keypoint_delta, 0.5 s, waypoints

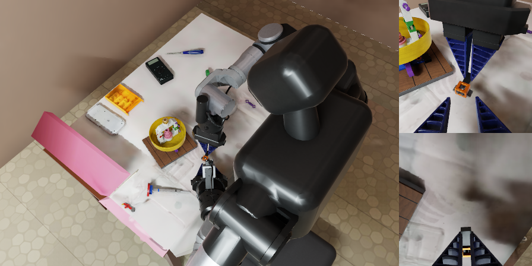R 25 1091 555, -4 100 -9, 93 0 -37, 11. L 20 1067 487, -9 34 94, 100 0 10, 32. Camera 1153, -1 86 50, 100 1 0

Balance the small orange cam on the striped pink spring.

R491490502515501491497500509 L500500500504499500495500499
